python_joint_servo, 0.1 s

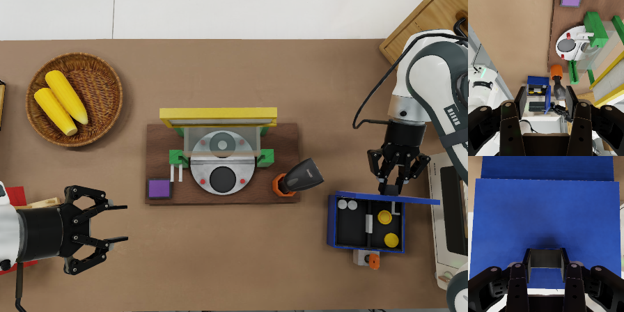R joints -22 63 48 -45 -16 35 28, 496 -354 147, -90 9 -44, -9 -100 -3, 35. L joints 18 -25 -17 -126 -46 98 -80, 437 225 311, 3 -60 -80, 100 5 0, 53. Camera 484 11 870, 13 1 -99, -1 -100 -1
right.servo_j([-0.381, 1.099, 0.830, -0.778, -0.271, 0.610, 0.493])
right.gripper.move(0.035)
left.servo_j([0.307, -0.434, -0.302, -2.208, -0.795, 1.712, -1.398])
left.gripper.move(0.053)

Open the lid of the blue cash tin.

right.servo_j([-0.383, 1.097, 0.827, -0.788, -0.281, 0.626, 0.485])
right.gripper.move(0.000)
left.gripper.move(0.054)
